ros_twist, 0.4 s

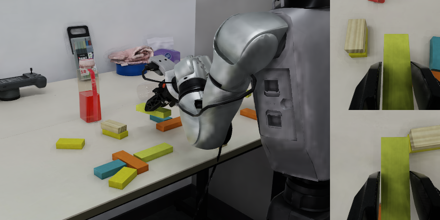R 320 -210 67, 61 23 -76, 33 -94 -2, 28. L 325 80 73, 76 15 -63, 19 -98 -1, 28. Camera -393 630 386, 73 -60 -34, -63 -77 0

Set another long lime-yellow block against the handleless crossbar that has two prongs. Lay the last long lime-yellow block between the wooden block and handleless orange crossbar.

right_twist: {linear: {x: -0.055, y: 0.023, z: 0.002}, angular: {x: -0.01, y: 0.04, z: 1.00}}
right_gripper: {position: 0.000}
left_twist: {linear: {x: -0.038, y: -0.054, z: -0.014}, angular: {x: 0.00, y: -0.02, z: -0.12}}
left_gripper: {position: 0.000}
